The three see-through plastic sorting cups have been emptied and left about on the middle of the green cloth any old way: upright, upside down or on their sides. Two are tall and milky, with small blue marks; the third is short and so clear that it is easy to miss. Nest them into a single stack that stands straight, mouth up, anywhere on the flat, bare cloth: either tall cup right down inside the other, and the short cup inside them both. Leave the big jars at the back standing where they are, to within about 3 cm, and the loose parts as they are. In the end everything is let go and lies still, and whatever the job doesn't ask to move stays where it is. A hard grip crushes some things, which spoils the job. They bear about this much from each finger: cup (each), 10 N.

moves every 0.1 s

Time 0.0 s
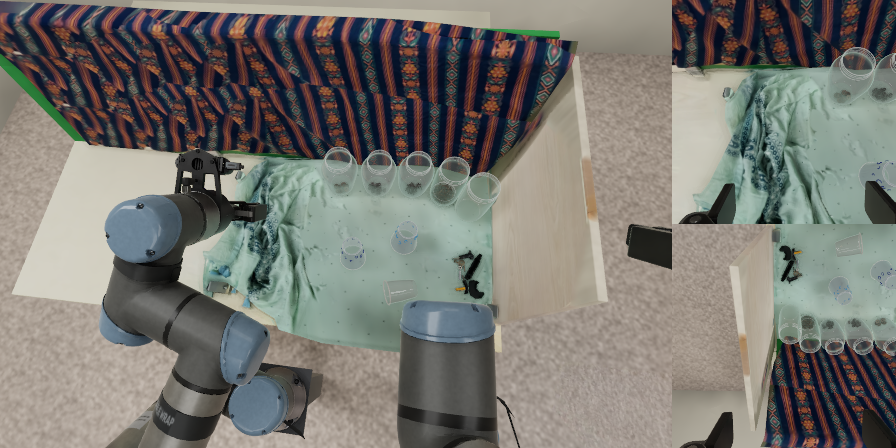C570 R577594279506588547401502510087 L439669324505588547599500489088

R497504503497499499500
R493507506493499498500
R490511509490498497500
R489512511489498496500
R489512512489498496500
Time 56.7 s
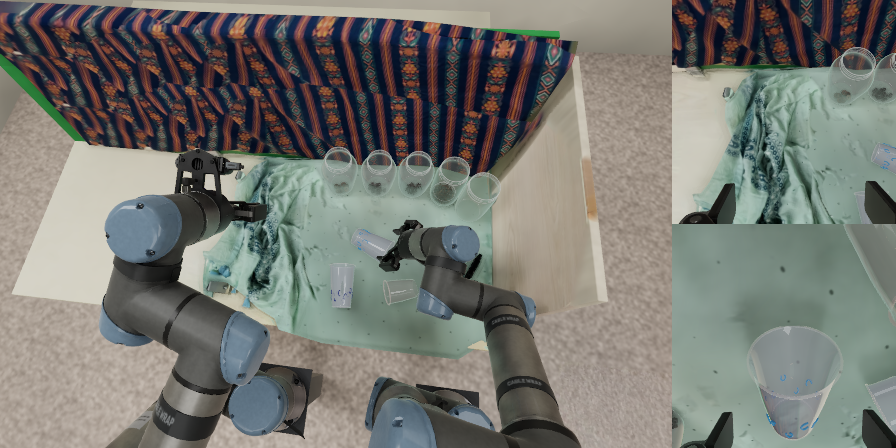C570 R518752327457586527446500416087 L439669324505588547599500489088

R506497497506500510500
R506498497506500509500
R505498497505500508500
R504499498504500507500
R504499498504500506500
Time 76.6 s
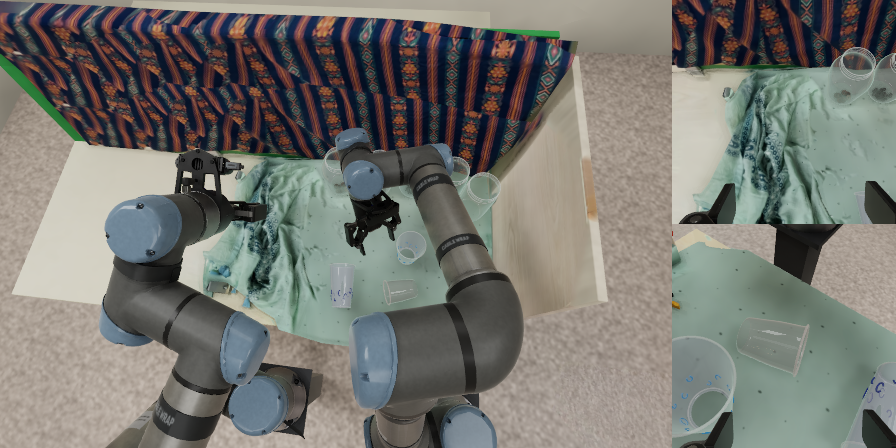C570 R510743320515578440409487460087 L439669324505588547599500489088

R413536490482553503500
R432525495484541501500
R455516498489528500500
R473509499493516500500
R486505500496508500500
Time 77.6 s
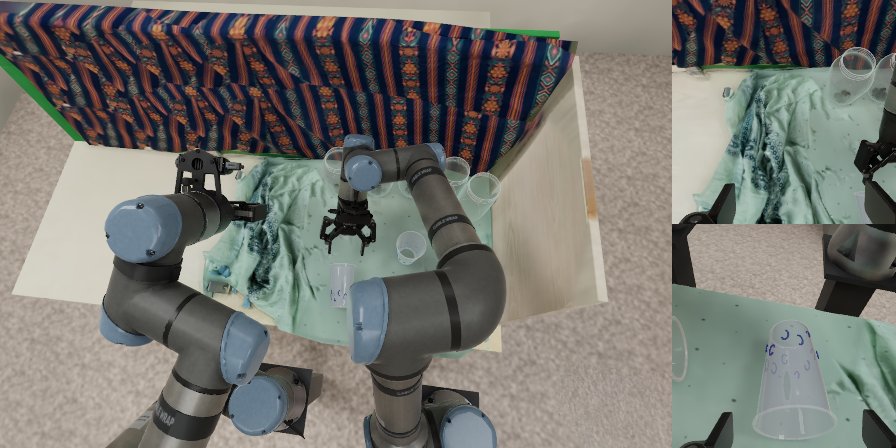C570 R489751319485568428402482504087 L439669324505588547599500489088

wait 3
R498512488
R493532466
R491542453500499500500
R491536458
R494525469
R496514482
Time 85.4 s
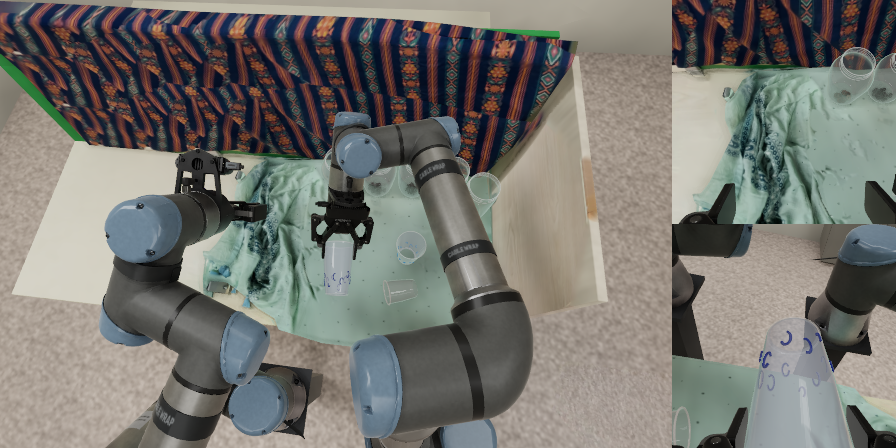C570 R487713307486568428402483503069 L439669324505588547599500489088

R500503501
R500505501
R500505501
R500505500
R500504500
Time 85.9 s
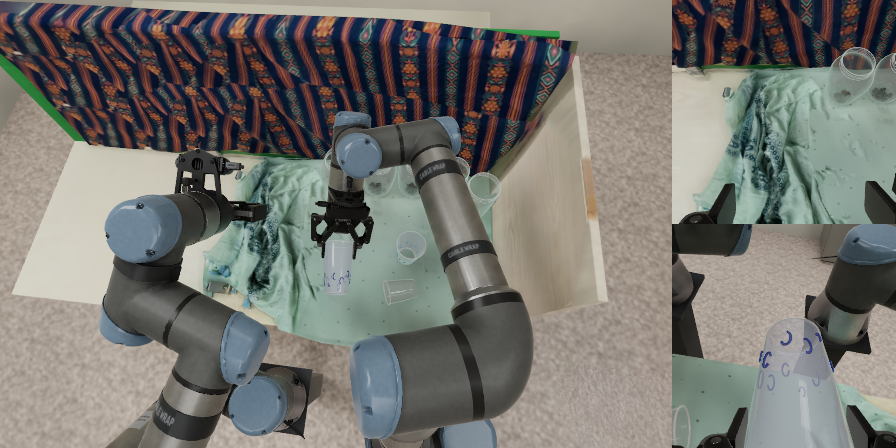C570 R487713307486568428402482503069 L439669324505588547599500489088

R500503499
hold
hold
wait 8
R502500502501500501500
R506502505504501504500
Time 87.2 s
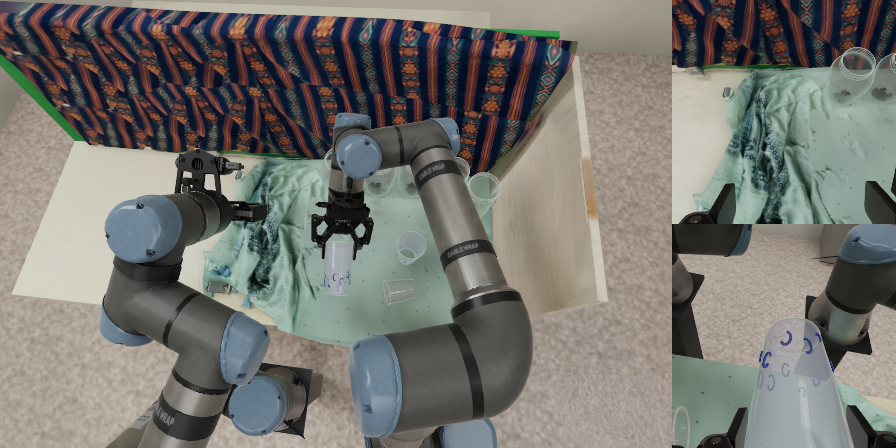C570 R487714307486568428402482503069 L439669324505588547599500489088

R512504510509501509500
R520507515516502515500
R528510520523502520500
R537511525530501524500
R544512528537500525500
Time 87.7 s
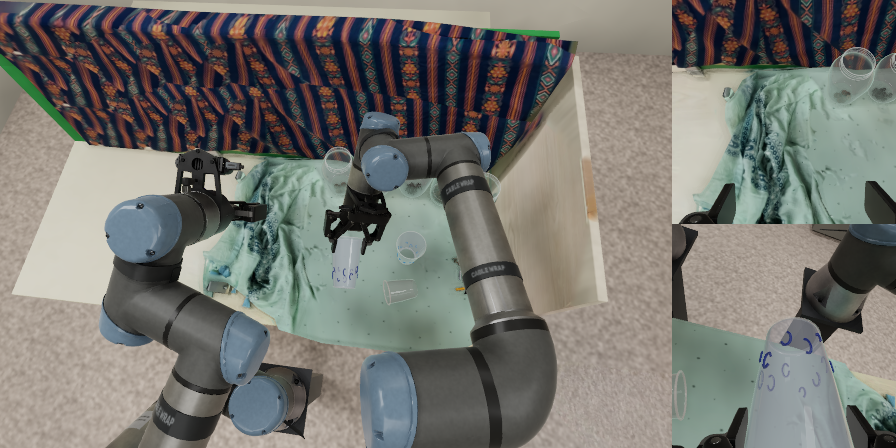C570 R492715311475575439405469501069 L439669324505588547599500489088

R551511530544499525500
R557510531549497523500
R562509530554495520500
R565507527557493515500
R565505523559492509500
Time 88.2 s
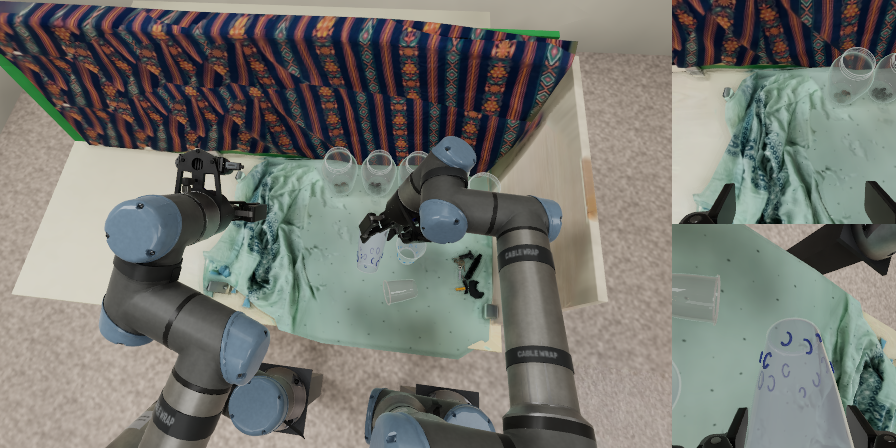C570 R510719321454587484416451475069 L439669324505588547599500489088

R564503518559491503500
R561502513557491497500
R556501508553491492500
R550500504547491488500
R542500501540492487500
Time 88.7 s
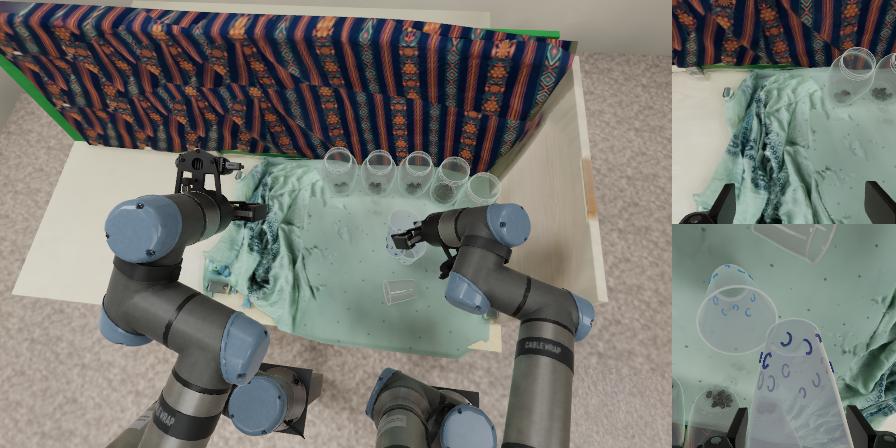C570 R526719325455585527419473447069 L439669324505588547599500489088

R534500499532494487500
R524501498523496490500
R515501498515497493500
R509501499509499496500
R504502499504499498500
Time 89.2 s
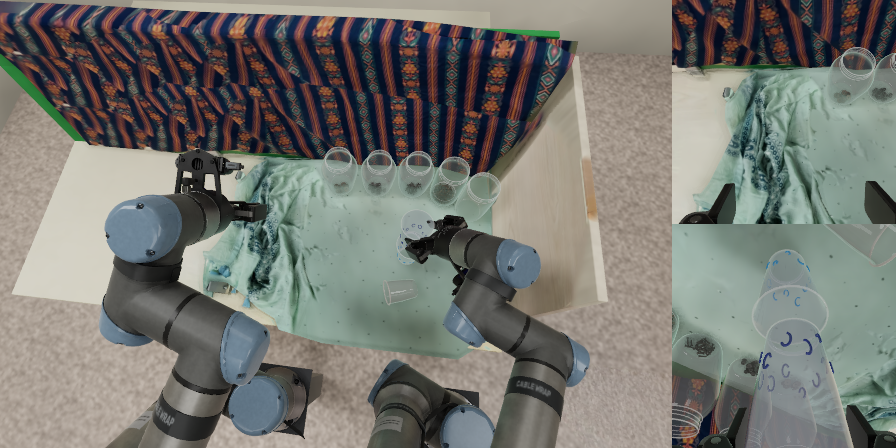C570 R535718325462579547421498439069 L439669324505588547599500489088

R502502500
R501502499
hold
hold
hold
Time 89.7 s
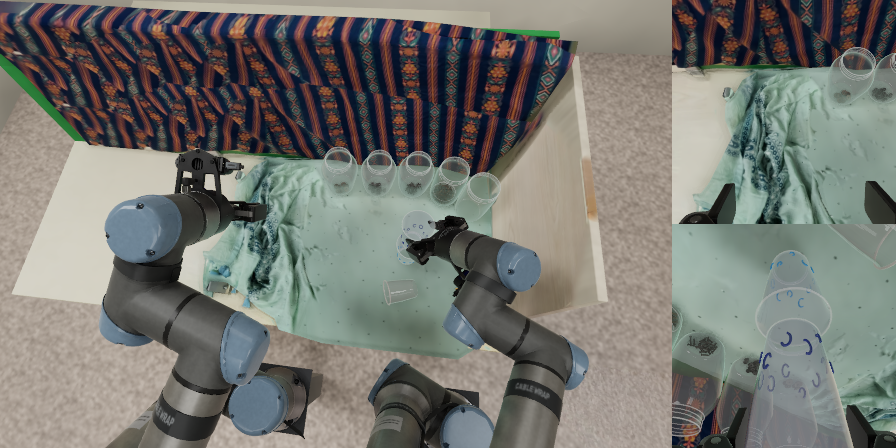C570 R535719325462579548421500439069 L439669324505588547599500489088

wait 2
R500506500
R500512500
R500517499
R500521499
R501523499
R501524499
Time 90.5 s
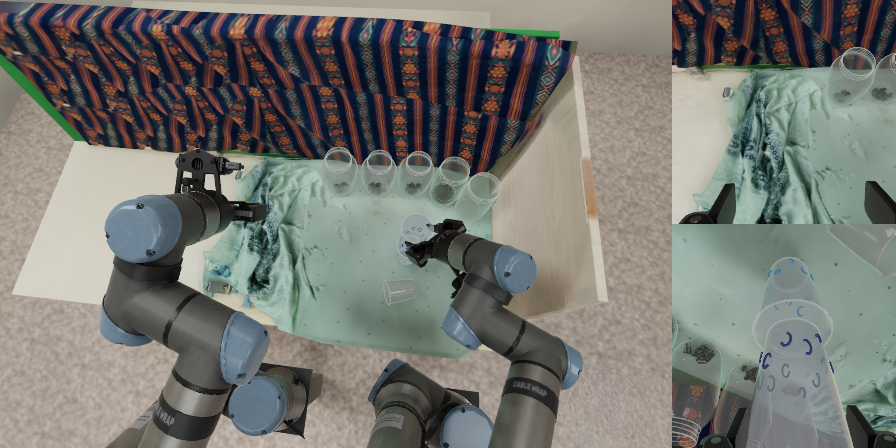C570 R535723325462579548421499439069 L439669324505588547599500489088

R501525499
R501524499
R501518499
R501517499
R500516500
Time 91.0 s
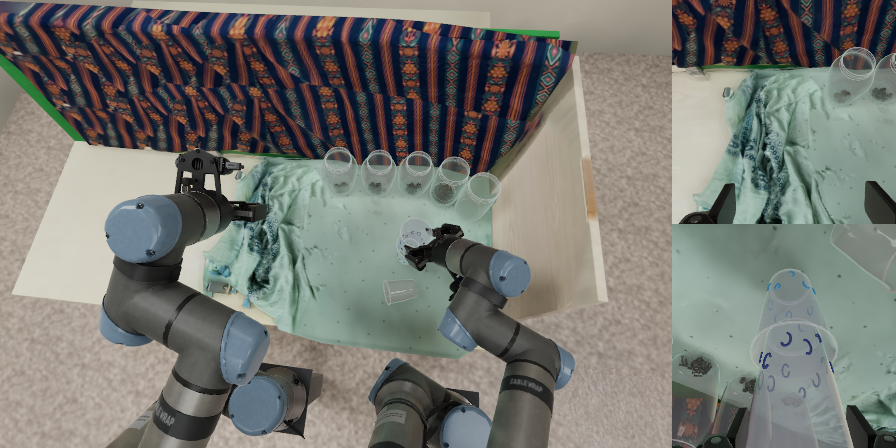C570 R536730324462579548421499439069 L439669324505588547599500489088

R500516500
R500516500
R500515500
R500514500
R500513501
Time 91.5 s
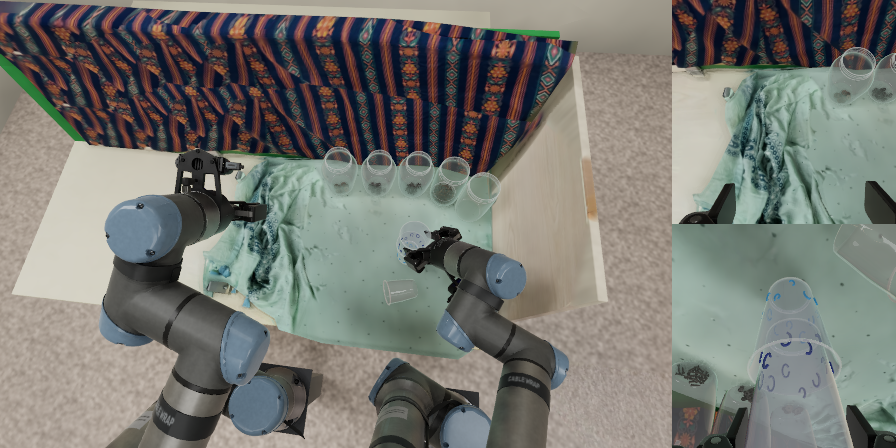C570 R536735324462579548421499439069 L439669324505588547599500489088

R500512501
R500511501
R500510500
R500508500
R500508500
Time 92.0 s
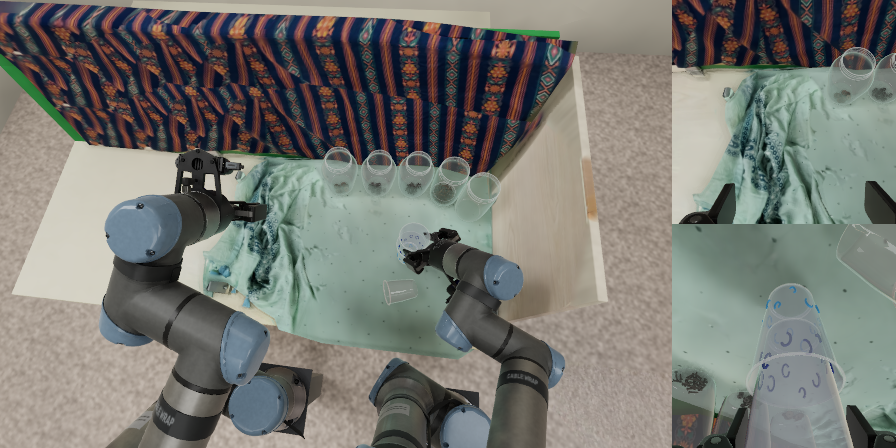C570 R536738324462579548421499439069 L439669324505588547599500489088

R500507500
R500506500
R500505500
R500505501
R500505501
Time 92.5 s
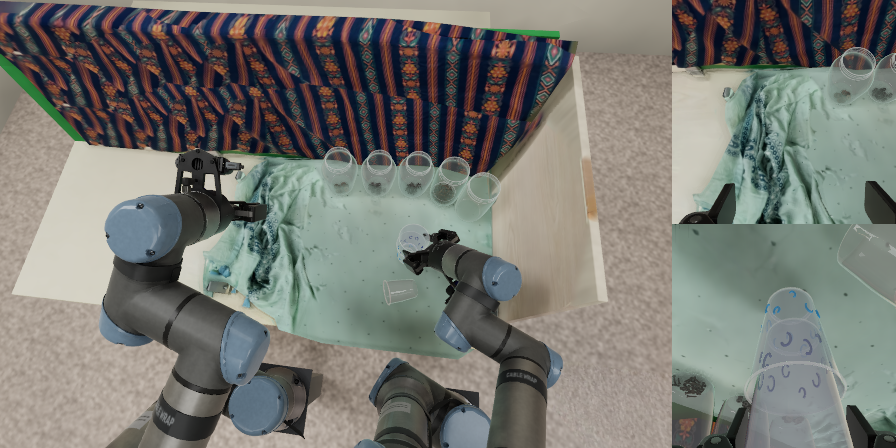C570 R536740324462579548421499439069 L439669324505588547599500489088

R500504501
R500504500
R500504500
R500504500
R500504500
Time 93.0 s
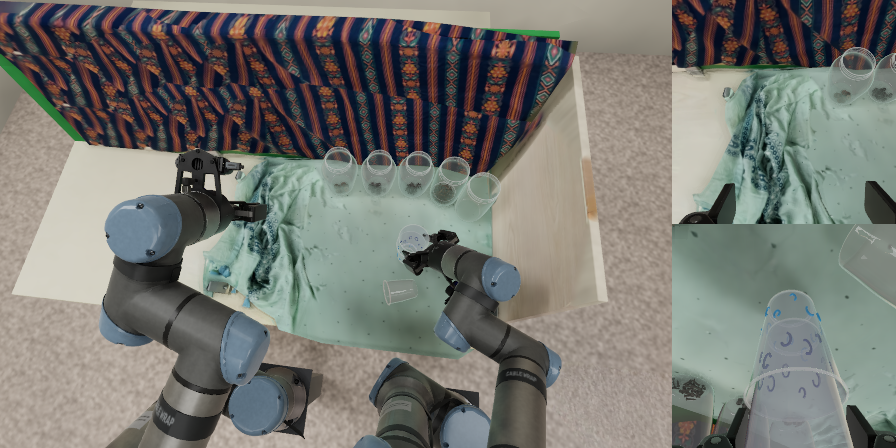C570 R536741324462579548421499439069 L439669324505588547599500489088

R500504500
R500504500
R500504501
R500503501
R500502501
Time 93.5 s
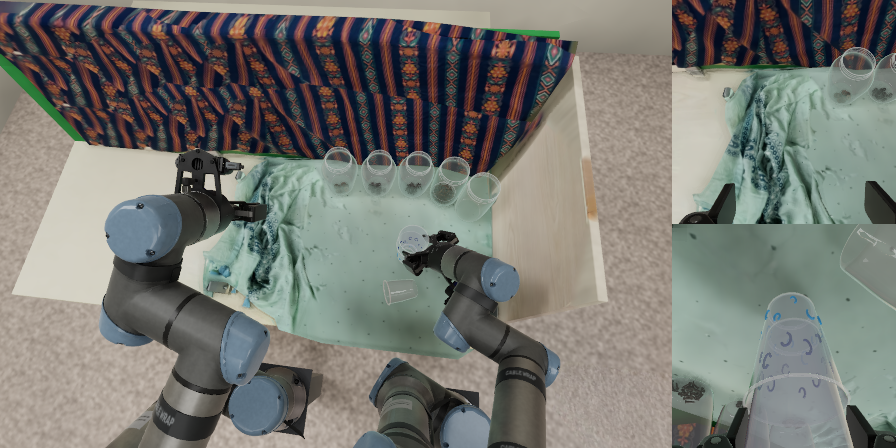C570 R536742324462579548421499439069 L439669324505588547599500489088

hold
hold
hold
hold
R500500500501500500518
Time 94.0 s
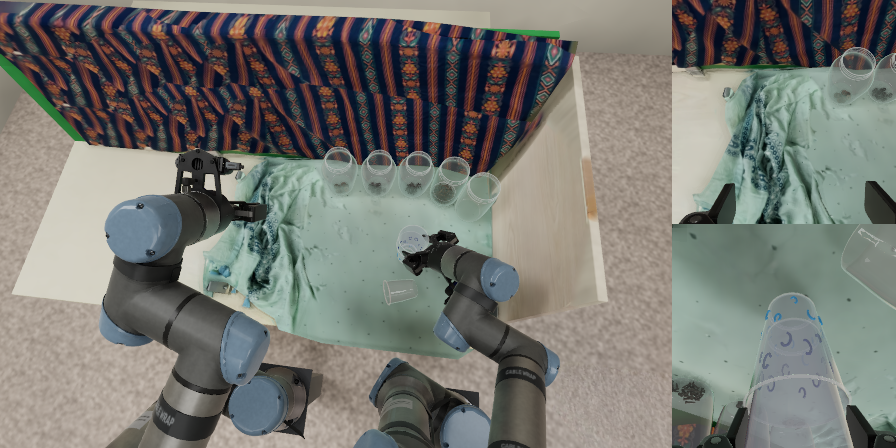C570 R536743324462579548421499439069 L439669324505588547599500489088

R500500500500500500518
R500500500500500500518
R500500500500500500518
R504478495500500500510
R508456491
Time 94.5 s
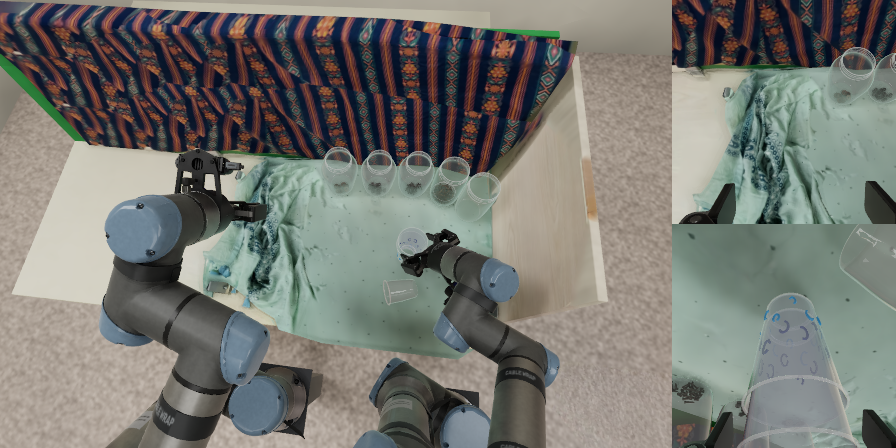C570 R536742324462579548421499439087 L439669324505588547599500489088

R506455488498507499500
R503461486495514498500
R498478485493521498500
R494492486491526497500
R492501486490528497500
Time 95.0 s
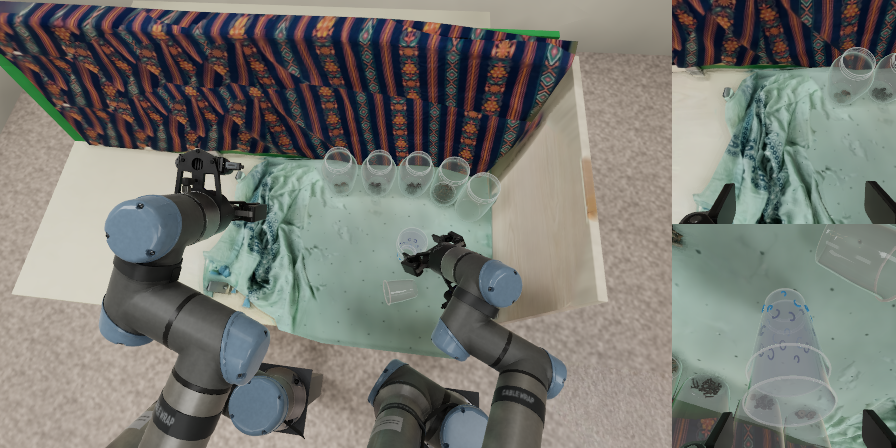C570 R536732320469582549414498449087 L439669324505588547599500489088

R490507487489529497500
R490509487490530497500
R490510487490530497500
R490511487492531497500
R490511487493531496500
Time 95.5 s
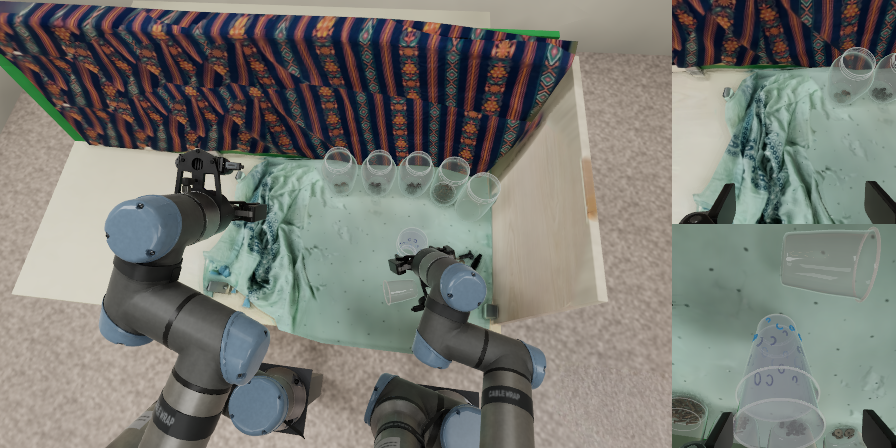C570 R533735316488588546402497481087 L439669324505588547599500489088

R490511487494532496500
R490511487496532496500
R490511487496532495500
R490510488497532495500
R490509488498532495500
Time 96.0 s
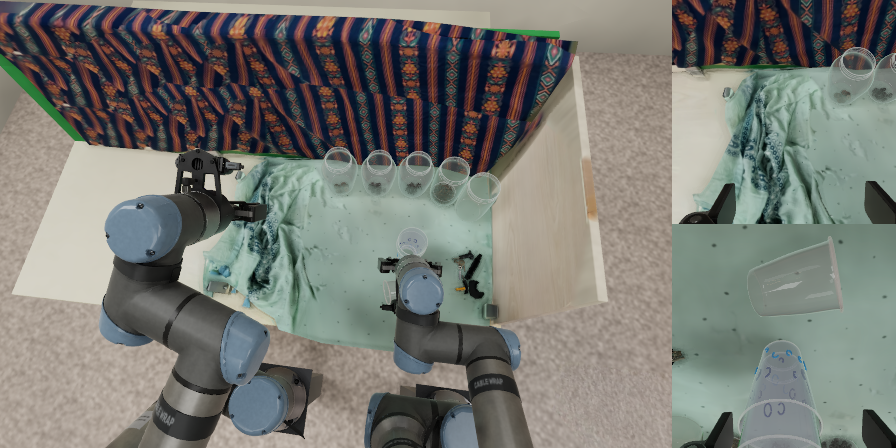C570 R530739312507591541401501514087 L439669324505588547599500489088

R490509488498532495500
R489509488500532495500
R489509488501532494500
R489509488503532493500
R490509488504531493500
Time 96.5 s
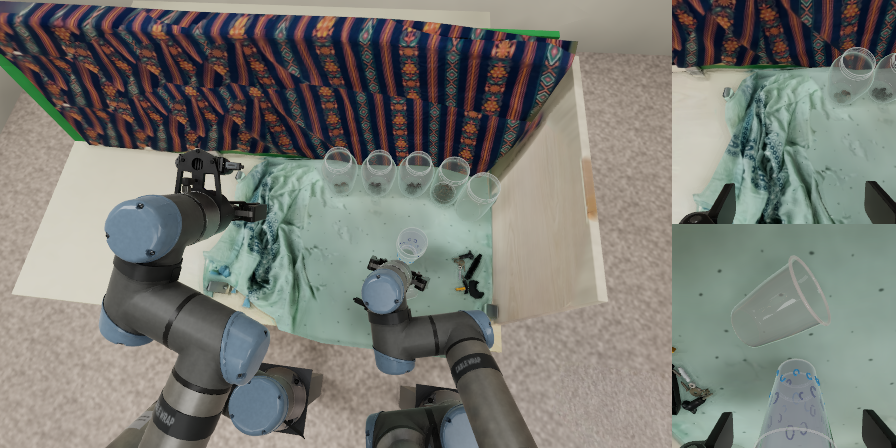C570 R527742308523591536410506543087 L439669324505588547599500489088

R490510488504531493500
R490510488505531493500
R489510488505531492500
R489509488505530492500
R491507491504523494500
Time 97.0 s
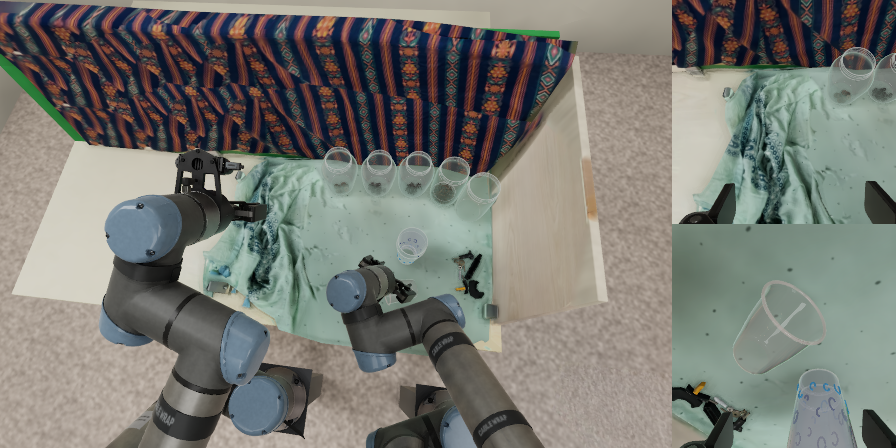C570 R524745304542587528431510572087 L439669324505588547599500489088

R492506492505521494500
R493506492506520494500
R493505493506518494500
R493505493507518493500
R493505493507517493500
